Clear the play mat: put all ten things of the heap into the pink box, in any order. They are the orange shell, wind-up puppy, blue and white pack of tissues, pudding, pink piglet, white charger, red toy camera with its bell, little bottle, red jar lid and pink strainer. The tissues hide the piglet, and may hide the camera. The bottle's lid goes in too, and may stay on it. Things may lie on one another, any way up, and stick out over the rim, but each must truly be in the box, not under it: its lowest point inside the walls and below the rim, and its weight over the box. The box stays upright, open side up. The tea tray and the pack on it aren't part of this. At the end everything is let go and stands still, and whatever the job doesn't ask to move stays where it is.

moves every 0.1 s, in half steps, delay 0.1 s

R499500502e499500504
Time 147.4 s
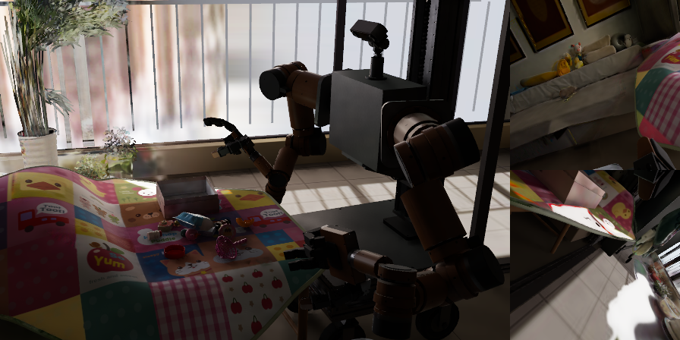C520 R456683812412535468535502407150e545689843 L525688553414540467454469583151e614683545

R495498509504498501500e495498513
R489494517505496504500e488494528
R484490526507494505500e481492540
R480486533511492506500e477486551
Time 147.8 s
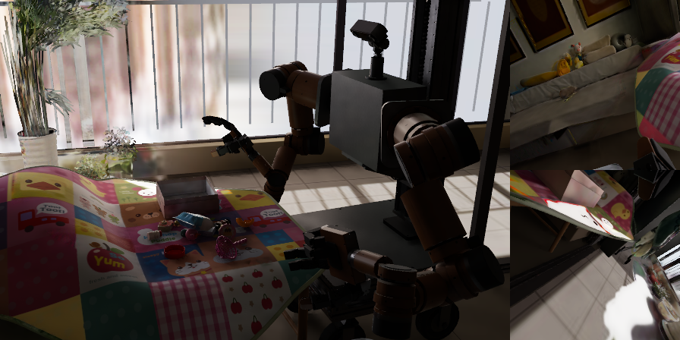C520 R454682817412534466539507408150e542687850 L525688553414540467454469583151e614683545

R478482539514492509500e471482562
R475478540516488508500e464474570
R471474540517486506500e461464579
R468470542519484507500e455454584
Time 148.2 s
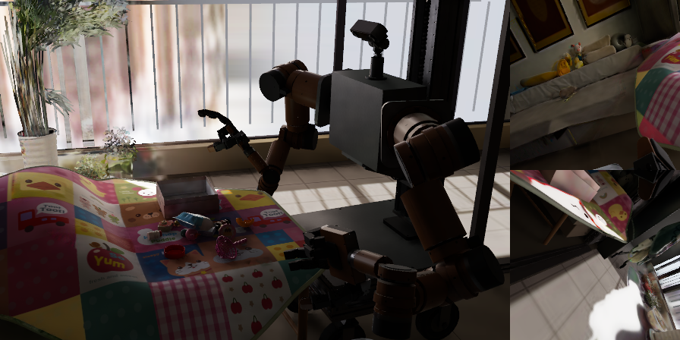C520 R448676825414533461546520414150e534680865 L525688553414540467454469583151e614683545

R467466539521480507500e452442587
R468462535523478506500e447430587
R468460529525478502500e442418583
R468460523525476501500e441408576
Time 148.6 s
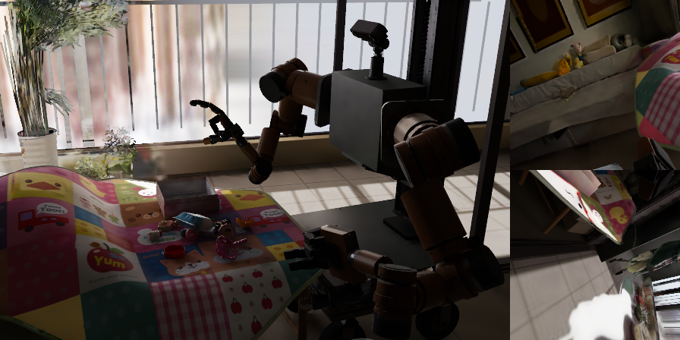C520 R441668832420537453559535427150e522664882 L525688553414540467454469583151e614683545

R469462516528472499500e437396569
R469464510529472498500e433386557
R471468502530472494500e429380543
R474472495531472492500e428374529
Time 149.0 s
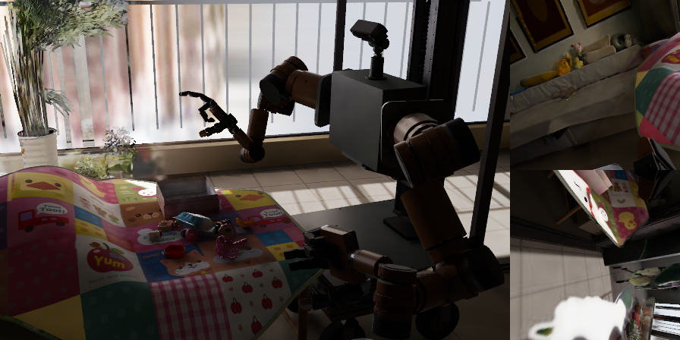C520 R434661834432550446573546450150e508640892 L525688553414540467454469583151e614683545

R476476489531474490500e428374512
R478480486532474488500e427374495
R480486480533474486500e428376481
R483492477533476484500e430382464
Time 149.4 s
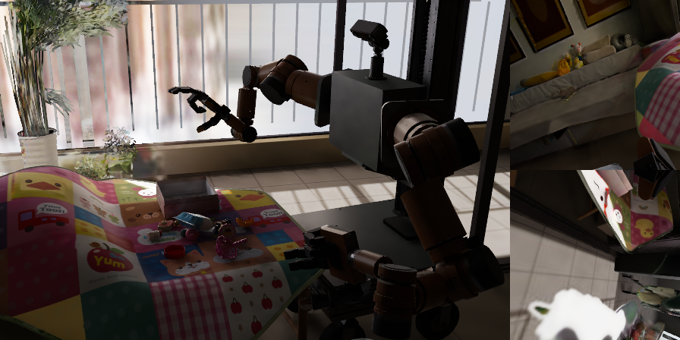C520 R430657831446566448584547473150e495617891 L525688553414540467454469583151e614683545

R485496476533478484500e433390450
R485502476533480486500e437402439
R488506474531482486500e442414430
R492506474531484486500e447422423
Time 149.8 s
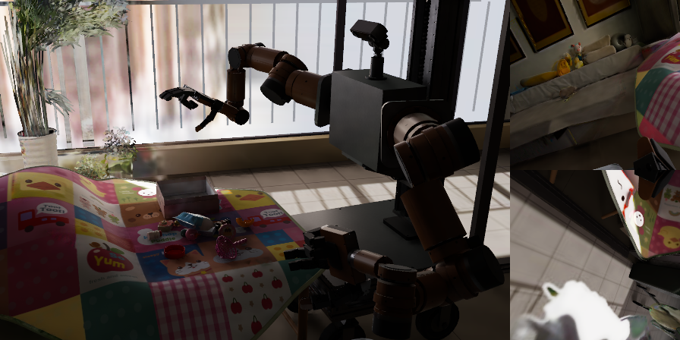C520 R427658825463583458592540497150e481596880 L525688553414540467454469583151e614683545

R492506476530486487500e452432421
R495512477527486489500e456446420
R497512480525488490500e464458423
R496512482522490491500e471466428
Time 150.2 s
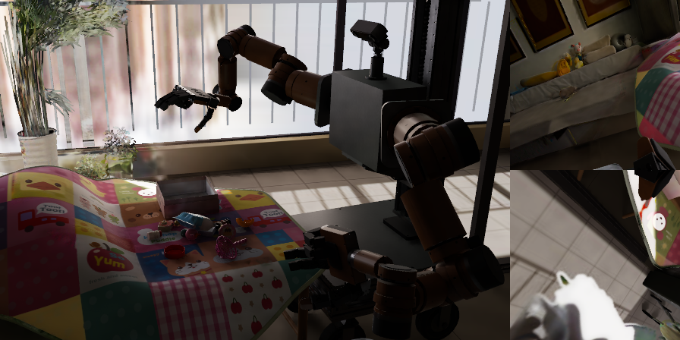C520 R426659820474593473594531513150e472583864 L525688553414540467454469583151e614683545

R498510482520492492500e477474434
R499510485517492493500e481482442
R498508489512494496500e487488455
R499506491510496497500e490494469
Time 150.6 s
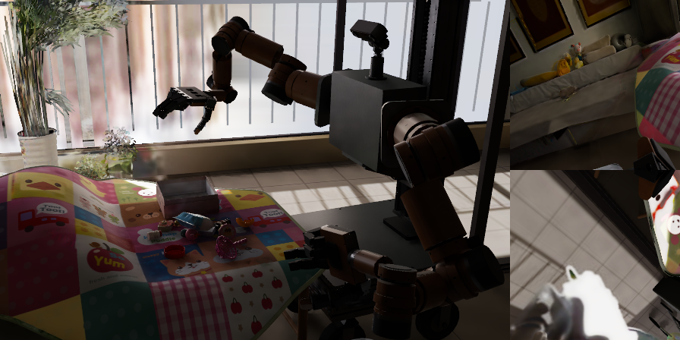C520 R425661817480597484595524522150e468578851 L525688553414540467454469583151e614683545

R499504496e494496481
Re498500495
hold
hold
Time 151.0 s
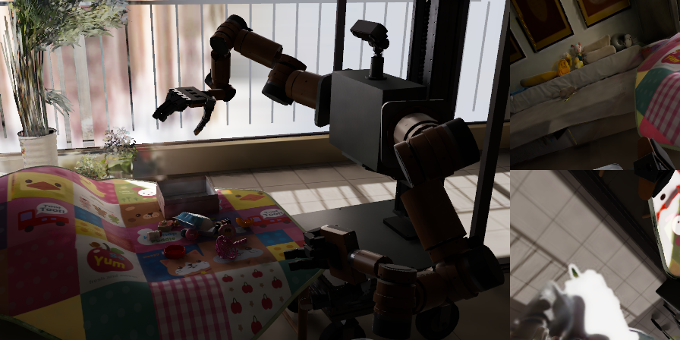C520 R425662816480597485595523523150e467577846 L525688553414540467454469583151e614683545

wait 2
R494502498502498501500e498498493
R477508494511496500500e494494475
R452514485520492499500e489488449
R428516470527486501500e485490424
R408516448533482503500e484494403
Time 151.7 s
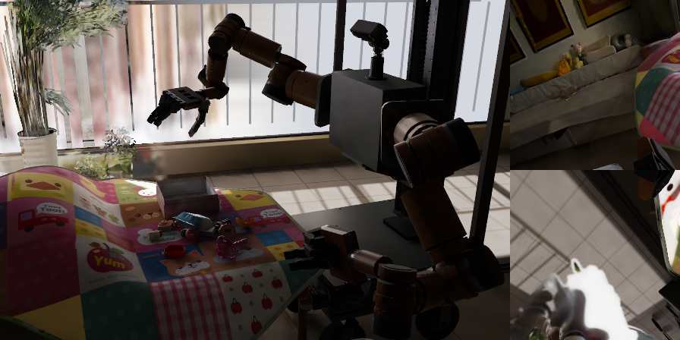C520 R415664813481598497593519531150e465576837 L525688553414540467454469583151e614683545

R396512418533482503500e486500385
R391506378530480506500e492510369
R398506329525478507500e500522360
R422510280519476505500e512534355
